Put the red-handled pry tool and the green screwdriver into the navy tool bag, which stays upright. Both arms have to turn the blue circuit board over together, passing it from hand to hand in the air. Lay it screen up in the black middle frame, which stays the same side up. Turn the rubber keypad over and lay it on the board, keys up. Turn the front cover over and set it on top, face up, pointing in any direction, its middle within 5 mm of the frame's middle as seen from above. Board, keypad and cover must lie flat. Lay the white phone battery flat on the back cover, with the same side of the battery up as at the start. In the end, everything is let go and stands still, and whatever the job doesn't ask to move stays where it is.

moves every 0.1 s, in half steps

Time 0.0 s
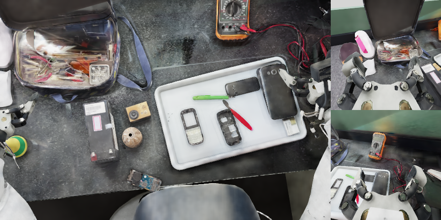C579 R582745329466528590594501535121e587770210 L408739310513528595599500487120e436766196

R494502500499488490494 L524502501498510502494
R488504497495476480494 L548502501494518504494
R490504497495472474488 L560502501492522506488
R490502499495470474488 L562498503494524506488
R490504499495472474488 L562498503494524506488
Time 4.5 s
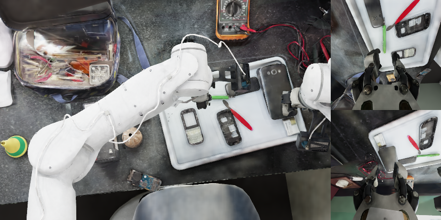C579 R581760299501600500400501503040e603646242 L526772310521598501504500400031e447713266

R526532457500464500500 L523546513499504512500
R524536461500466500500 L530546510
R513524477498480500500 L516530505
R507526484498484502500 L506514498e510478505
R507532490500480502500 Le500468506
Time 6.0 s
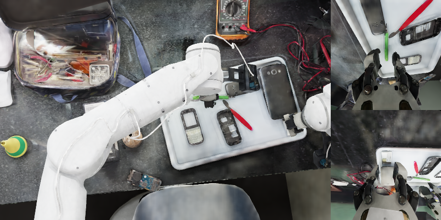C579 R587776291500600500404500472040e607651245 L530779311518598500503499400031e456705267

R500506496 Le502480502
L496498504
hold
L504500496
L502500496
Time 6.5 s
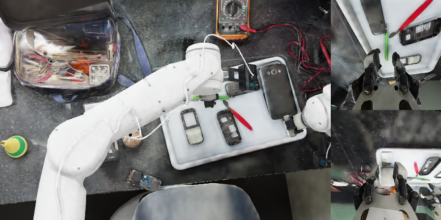C579 R587777291500600500404500472040e607651245 L530779312518598500503500400031e456703267

hold
hold
hold
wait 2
R500506500 L498506500
R498512500 L496512500
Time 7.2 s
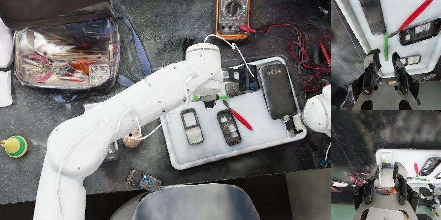C579 R587778290500600500404500472040e608652246 L530779312518598500503500400031e456703267

R498510500 L496512498
R498510502 L496514496500502502500
R498512504 L496514496
R500510502 L496512496
R500510502 L498514496
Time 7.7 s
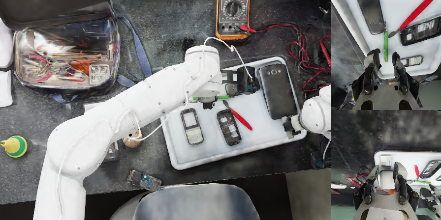C579 R587781290500600500404500472040e608653248 L529782311517599501502500400031e455704267

R500512504 L498516498
R500508502 L498514498
R500508502 L498514498
R500512502 L500516498
R500510502 L500514498
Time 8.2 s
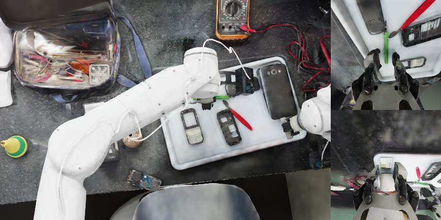C579 R587783290500600500404500472040e608655250 L529785311517599501502500400031e455705267

R500510502 L500512498
R500512504 L500514498
R500510502 L500514496
R500510504 L502508496
R500512504 L502504496
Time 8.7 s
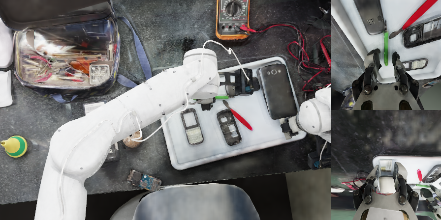C579 R587786290500600500404500472040e608656251 L529786311517599501502500400031e456706267

R500510502 L502504498
R500506502 L500504498
R502502504 L500504498
R502502504
R502504504
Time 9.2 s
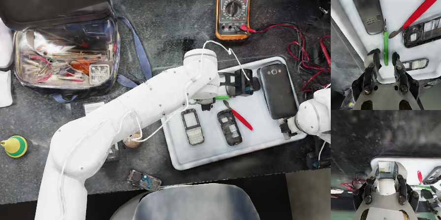C579 R586787290500600500404500472040e608657252 L529787311517599500502500400031e456706267

R502504504
R500500500
hold
R500498500
hold
L500500500500500500494
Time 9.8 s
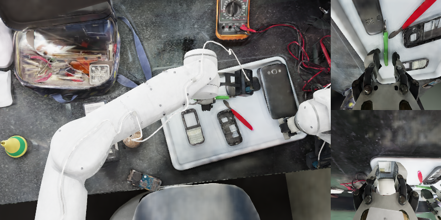C579 R586788290500600500404500472039e608657253 L529787311517599500502500400030e456706267

L500500500500500500494
R500498500500500500494 L500500500500500500488
R500498500500500500494 L500500500500500500488
R500500500500500500488 L500502500500500500488
R500500500500500500488 L500502500500500500491
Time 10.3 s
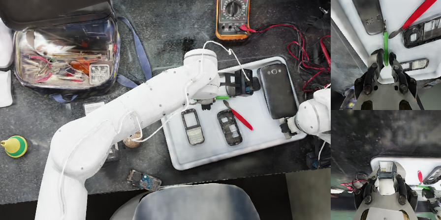C579 R586787290500600500404500472031e608657252 L529787311517599500502500400012e456706267

R500500500500500500488 L500494500500500500492
R500502500500500500494 L500488500500500500494
R500502500500500500494 L502472500500500500495
R500502500500500500494 L500460504500500500495
R500496498500500500504 L500440506502500498504
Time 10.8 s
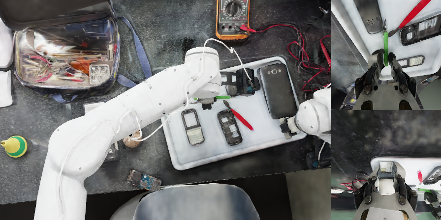C579 R586787290500600500404500472031e608657252 L529782310516599500501499400010e456704267

R500490496 L500430504
R500490498 L502444504
R502478496 L502472504
R505466490 L500490504e502480500
R502474494 L500494502e504478500
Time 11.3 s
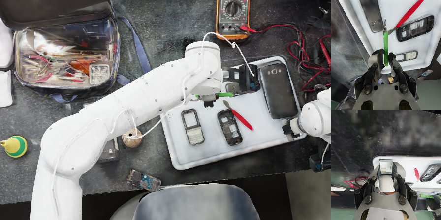C579 R587783288500600500404500472031e608654249 L529774310518598500501500400010e454699268

R500476500 L496496506
R500476502
R500474504
R500478502
R500482500
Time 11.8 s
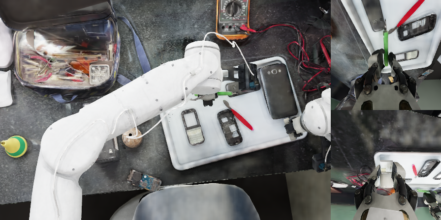C579 R587778288500600500404500472031e608651245 L529774311517599500501500400010e454697268

R502484500 Le506486500
R502484502 Le506484500
R500484502 L496500504
R500486502
R500492500
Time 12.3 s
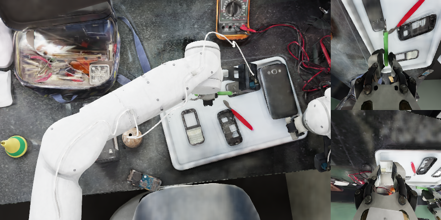C579 R587774288500600500404500472031e608649243 L529774311517599501501501400010e454696268

hold
hold
hold
hold
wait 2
R494494508500506500500 L484474501500498500500
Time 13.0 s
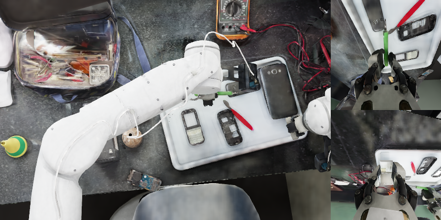C579 R587774288500600500404500473031e607649243 L529773311517599500501500400010e454695268

R485488513500514500500 L468450502500496500500
R481484521500516500500 L457434510500494500500
R487490513500510500500 L474456507
R485492517500520500500 L470464506502494500500
R477492523500534500500 L458464504500494500500
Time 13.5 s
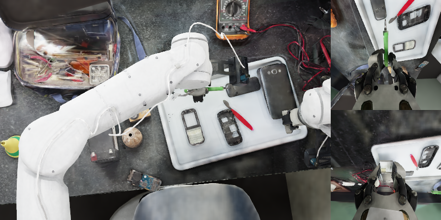C579 R583771292500600499400500491031e606649244 L520762312517599501506500400010e446689268

R470494530502538500500 L445462511500492500500e452460491
R468496530502538500500 L445472509500494498500e454460490
R468498528500538500500 L439482509502494500500
R468500530500538500500 L437488509502494502500
R470502530502538500500 L440492507500494502500
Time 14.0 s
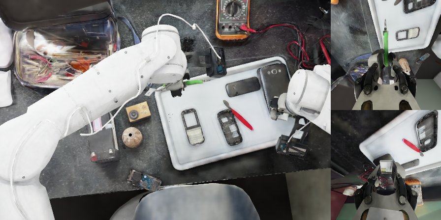C579 R575770299500600499404500527031e604652250 L507757314517599502511500401010e434682265

R470502530502538500500 L440494507500494500500
R468502528500538500500 L438496507500494500500
R468504530500538500500 L440498507500494500500
R468504530500538500500e458498528 L440498507500494500500e461484484
R470504528500538500500e446492527 L440498507500494500500e463482482
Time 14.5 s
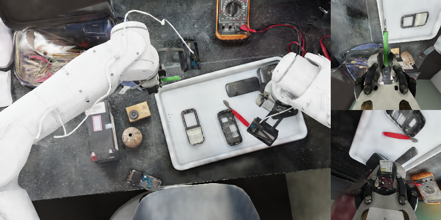C579 R567770305498600499419499559031e599654256 L492756315517598502516500401010e424681262

R476502531502538496500 L437498509502494502500
R476504529502538496500 L438498507500494500500
R470504528500538498500 L440498507500494500500
R472504529500538500500e437496521 L440498507500492500500
R472506531500538498500e431496520 L440498507500494500500
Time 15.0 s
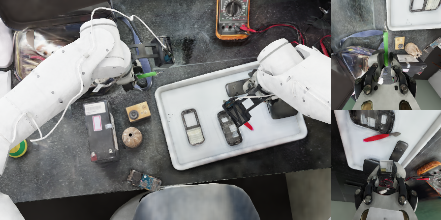C579 R559771312498600499445500584031e586653261 L477755317517598503521500402010e415679258

R478508531500538496500 L438498507500494500500
R477514527500538498500 L440500507500494502500
R479518527502538498500 L440500507500494502500
R481530525500528498500 L440498507500494500500
R481540523500518498500 L435498509502492500500
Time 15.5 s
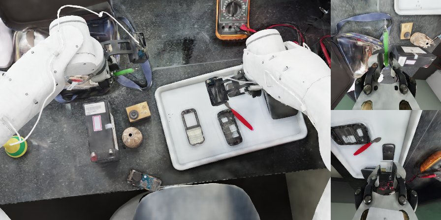C579 R553775318499600500474500596031e574655266 L463755319517599504526500403010e408680253

R489528513500508498500 L437498509502492500500
R498512504 L440498507500494500500
L440498507500494500500
L435498509500492500500
L435502509500492500500
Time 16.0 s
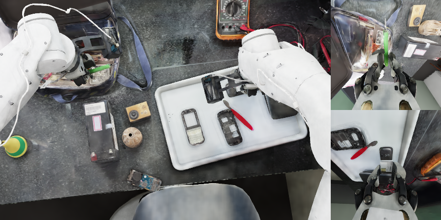C579 R552778319499600500476500597031e572658268 L448755321517598505531500405010e402680249

L437504509500492502500
L440512507500492502500
L442520505500494500500
L446532503498494500500
L450538503498492500500
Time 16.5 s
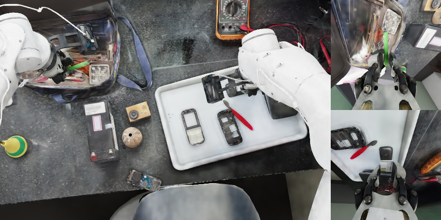C579 R552778319499600500476500597031e572658268 L435758323516599507536500407010e398683246

L460548502498494500500
L468554500500494500500
Re488498497 L482538497
Re488496497 L486532495
L488532499
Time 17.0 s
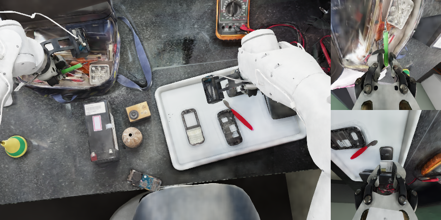C579 R552778319500600500475500597031e571658268 L430767323516598508539501408010e397687246

L488536497
L490528497
L492522498
L494520498
L494520498
